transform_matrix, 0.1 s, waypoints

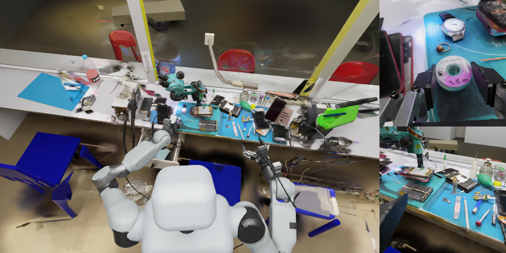R 425 -344 222, 94 23 -25, 24 -97 2, 100. L 703 59 41, 78 -26 -57, -31 -95 0, 40. Camera -107 -18 1215, 54 0 -84, -3 -100 -2
right matrix: 0.236 0.243 0.941 0.425 0.080 -0.970 0.230 -0.344 0.968 0.021 -0.249 0.222; gripper: 0.100
left matrix: 0.538 -0.313 0.783 0.703 -0.176 -0.950 -0.258 0.059 0.825 0.001 -0.566 0.041; gripper: 0.040

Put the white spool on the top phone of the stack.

left matrix: 0.546 -0.258 0.797 0.720 -0.147 -0.966 -0.212 0.103 0.825 -0.001 -0.566 0.044; gripper: 0.028
